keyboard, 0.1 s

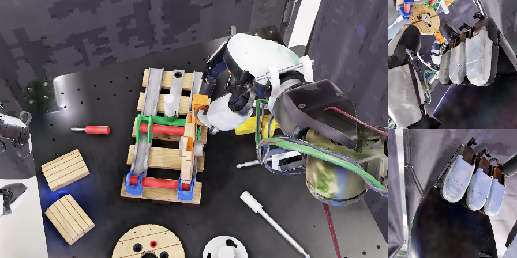R 11 524 333, -86 49 9, -13 -4 -99, 14, tips 33 89 69, 33 49 74, 25 75 6, 39 75 -6, 52 74 -22. L -213 517 233, 61 77 19, 4 -27 96, 31, tips 23 -96 69, 22 -39 72, 23 -72 9, 39 -70 -3, 56 -67 -12. Camera 698, 0 87 49, 100 0 0

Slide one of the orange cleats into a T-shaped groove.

R> f3 x14 L> z5
